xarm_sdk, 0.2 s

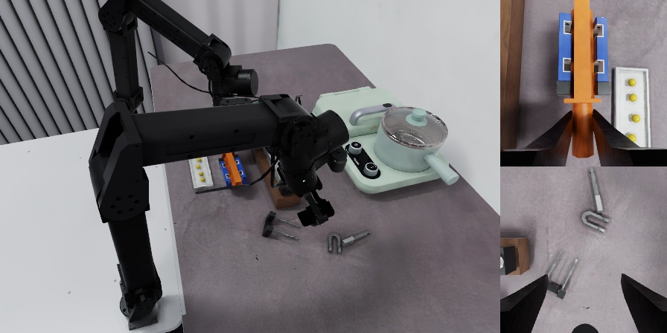R 358 -242 139, 26 -1 -97, -1 -100 1, 73. L 256 58 65, -9 -45 -89, -99 -1 11, 20. Camera 136 -619 687, 19 68 -71, 96 -27 -1
right.set_servo_cartesian([357.8, -242.2, 138.8, 179.7, -14.9, -0.2])
right.set_gripper_position(704)
left.set_servo_cartesian([256.2, 57.8, 65.2, 173.2, -26.8, -86.3])
left.set_gripper_position(192)

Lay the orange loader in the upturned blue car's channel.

right.set_servo_cartesian([357.7, -242.2, 138.7, 179.6, -14.8, -0.2])
right.set_gripper_position(693)
left.set_servo_cartesian([258.0, 58.1, 58.8, 177.1, -27.4, -87.6])
left.set_gripper_position(83)
